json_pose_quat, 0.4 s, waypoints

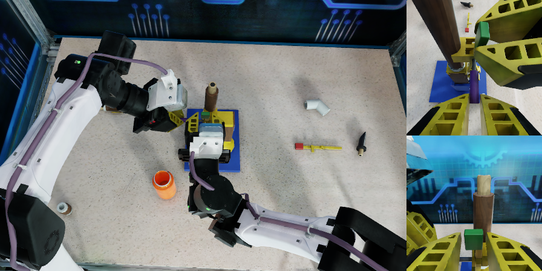R 344 38 252, 99 2 11, 3 -100 -1, 25. L 354 96 225, 1 -75 -66, -100 -3 1, 9. Camera 34 34 826, 43 1 -90, 4 -100 1
{"right": {"position": [0.344, 0.038, 0.252], "rotation": [0.014, -0.669, -0.004, -0.743], "gripper": 0.025}, "left": {"position": [0.354, 0.096, 0.225], "rotation": [0.292, 0.654, -0.634, 0.292], "gripper": 0.009}}

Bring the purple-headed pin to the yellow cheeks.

{"right": {"position": [0.321, 0.037, 0.247], "rotation": [0.014, -0.669, -0.003, -0.744], "gripper": 0.024}, "left": {"gripper": 0.000}}
